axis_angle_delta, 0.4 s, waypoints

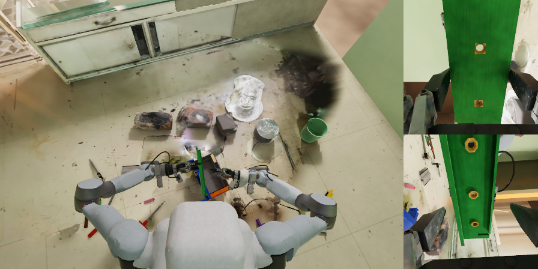R 356 -54 304, 14 99 1, 0 -1 100, 85. L 391 7 300, 13 -99 0, -1 0 -100, 70. Camera 46 15 1509, 41 -2 -91, 0 -100 2

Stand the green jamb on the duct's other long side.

right position: -0.3 -1.0 -0.2; rotation: -0.74 0.62 0.25 0.5; gripper: 8.6
left position: 0.0 0.0 0.0; rotation: -0.79 -0.45 -0.42 0.1; gripper: 3.0
